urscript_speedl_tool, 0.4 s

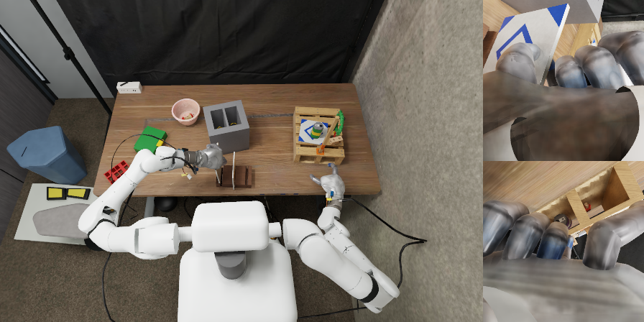R 368 1261 592, -47 53 70, -86 -12 -49, 95, tips -57 -118 216, -67 -232 217, -19 -163 137, 1 -167 131, 22 -172 125. L -122 1151 616, 9 73 68, 99 -14 2, 4, tips -37 154 210, -38 182 214, -11 152 136, 10 155 132, 31 158 127. Camera 1350, -1 89 46, 100 1 0

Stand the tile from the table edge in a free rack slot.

speedl(in_tool([0.000, 0.000, 0.000, 0.00, 0.00, 0.00]), a=5) # right
rq_move(0) # right
set_thumb([0.000, 0.000, 0.000]) # right
set_index([0.000, 0.000, 0.000]) # right
set_middle([0.000, 0.000, 0.000]) # right
set_ring([0.000, 0.000, 0.000]) # right
set_little([0.000, 0.000, 0.000]) # right
speedl(in_tool([-0.027, 0.000, 0.024, 0.02, 0.03, 0.07]), a=5) # left
rq_move(255) # left
set_thumb([0.000, 0.000, 0.000]) # left
set_index([0.000, 0.000, 0.000]) # left
set_middle([0.000, 0.000, 0.000]) # left
set_ring([0.000, 0.000, 0.000]) # left
set_little([0.000, 0.000, 0.000]) # left
